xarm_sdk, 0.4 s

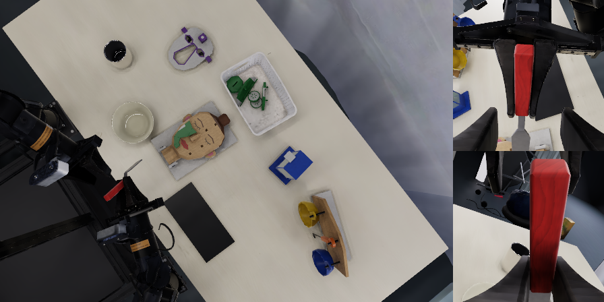R 139 -21 305, 29 95 -10, 87 -22 45, 14. L 116 23 356, 15 -79 -59, -88 17 -44, 40. Camera 348 -131 1175, 3 3 -100, 80 -60 0
right.set_servo_cartesian([138.7, -20.6, 304.7, 102.3, -62.5, 152.2])
right.set_gripper_position(116)
left.set_servo_cartesian([115.9, 23.2, 355.5, -143.3, -42.1, -127.4])
left.set_gripper_position(342)

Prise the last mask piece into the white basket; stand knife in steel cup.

right.set_servo_cartesian([127.3, -20.6, 300.6, 102.1, -63.6, 154.3])
right.set_gripper_position(0)
left.set_servo_cartesian([106.8, 20.4, 363.7, -143.3, -43.1, -129.0])
left.set_gripper_position(338)
